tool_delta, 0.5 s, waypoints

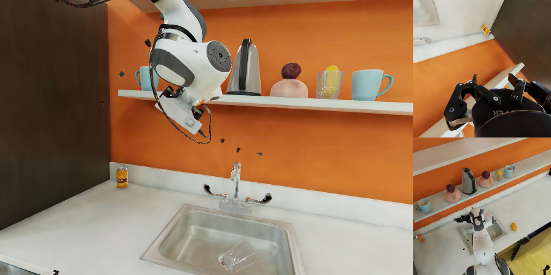R -110 33 735, -39 40 83, -83 -55 -13, 87. Camera 576, 1 16 99, 100 -5 0

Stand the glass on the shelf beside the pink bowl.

R578329499527543568500
